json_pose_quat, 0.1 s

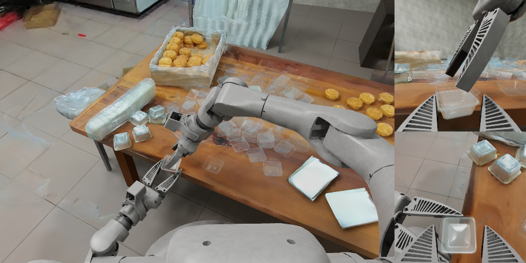R 547 136 64, 13 48 -87, 96 -27 -1, 76. L 530 144 19, 84 -54 -3, -54 -84 0, 73. Camera -58 38 848, 68 0 -73, -2 -100 -2
{"right": {"position": [0.547, 0.136, 0.064], "rotation": [0.159, -0.770, -0.583, -0.204], "gripper": 0.076}, "left": {"position": [0.530, 0.144, 0.019], "rotation": [0.195, 0.690, -0.201, 0.667], "gripper": 0.073}}

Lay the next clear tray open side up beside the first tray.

{"right": {"position": [0.548, 0.139, 0.058], "rotation": [0.158, -0.771, -0.582, -0.205], "gripper": 0.078}, "left": {"position": [0.530, 0.144, 0.020], "rotation": [0.195, 0.690, -0.202, 0.667], "gripper": 0.067}}
